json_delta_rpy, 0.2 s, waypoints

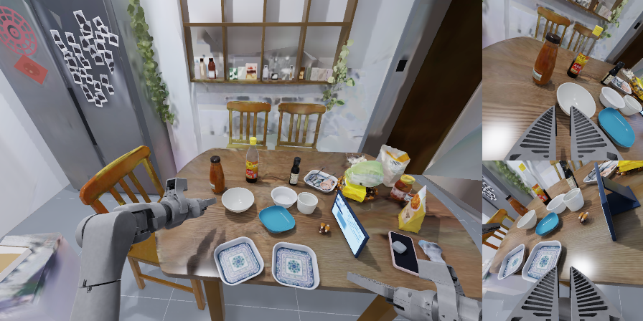R 333 -299 87, 66 47 -59, 13 -84 -52, 20. L 592 142 133, 74 -39 -55, -19 -91 38, 26. Base. Camera 51 27 671, 84 0 -55, 0 -100 0

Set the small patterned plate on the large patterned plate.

{"right": {"position": {"x": 0.1, "y": 0.0, "z": -0.1}}, "left": {"position": {"x": -0.1, "y": 0.0, "z": -0.2}}, "base": {"forward": 9.5, "left": 2.1, "turn_left": 0.2}}
